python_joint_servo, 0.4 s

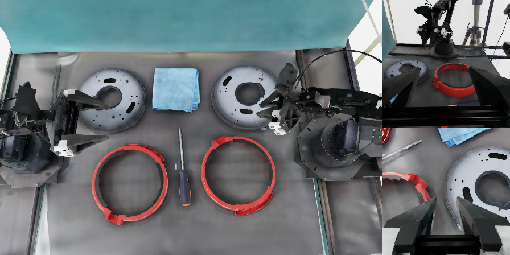R joints -18 -46 63 1 29 9, 78 -228 159, 22 66 -72, 90 -41 -11, 25. L joints -1 -55 68 -3 -14 -1, -3 174 296, -1 -100 1, -100 1 6, 69. Camera -263 -14 958, 34 -2 -94, -2 -100 1
right.servo_j([-0.314, -0.799, 1.092, 0.010, 0.513, 0.149])
right.gripper.move(0.025)
left.servo_j([-0.024, -0.962, 1.191, -0.045, -0.245, -0.009])
left.gripper.move(0.069)

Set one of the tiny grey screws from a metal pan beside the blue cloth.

right.servo_j([-0.591, -0.418, 0.884, 0.020, 0.874, 0.025])
right.gripper.move(0.024)
